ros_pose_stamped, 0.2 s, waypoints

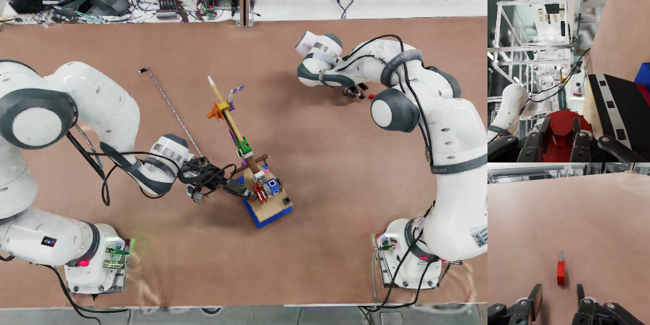R 586 -474 21, -32 -80 -51, -93 37 1, 40. L 127 -5 140, -45 -89 -6, 7 3 -100, 25. Camera -85 18 1042, 34 0 -94, -1 -100 -1
right_pose: {position: {x: 0.5856, y: -0.4739, z: 0.0214}, orientation: {x: 0.491, y: -0.716, z: 0.273, w: 0.414}}
right_gripper: {position: 0.0400}
left_pose: {position: {x: 0.1271, y: -0.0053, z: 0.1398}, orientation: {x: -0.184, y: -0.705, z: 0.670, w: 0.143}}
left_gripper: {position: 0.0252}

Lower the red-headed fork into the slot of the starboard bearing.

right_pose: {position: {x: 0.5789, y: -0.4900, z: 0.0255}, orientation: {x: 0.495, y: -0.712, z: 0.281, w: 0.411}}
right_gripper: {position: 0.0394}
left_gripper: {position: 0.0002}
